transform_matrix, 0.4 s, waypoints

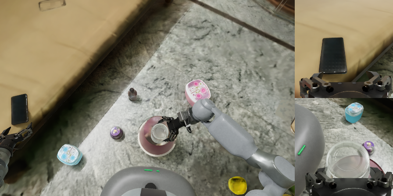R 379 -9 343, -26 58 -77, 91 41 0, 90. L 298 644 479, 72 26 -64, 34 -94 1, 96. Camera 151 27 1391, 37 5 -93, 13 -99 0
right matrix: -0.317 0.912 -0.259 0.379 0.702 0.409 0.582 -0.009 0.638 0.002 -0.770 0.343; gripper: 0.090
left matrix: 0.598 0.344 0.724 0.298 0.225 -0.939 0.261 0.644 0.769 0.007 -0.639 0.479; gripper: 0.096

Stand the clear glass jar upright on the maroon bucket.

right matrix: -0.316 0.913 -0.259 0.378 0.702 0.408 0.583 -0.008 0.638 0.002 -0.770 0.343; gripper: 0.048
left matrix: 0.593 0.386 0.707 0.291 0.251 -0.922 0.293 0.667 0.765 0.003 -0.644 0.478; gripper: 0.097
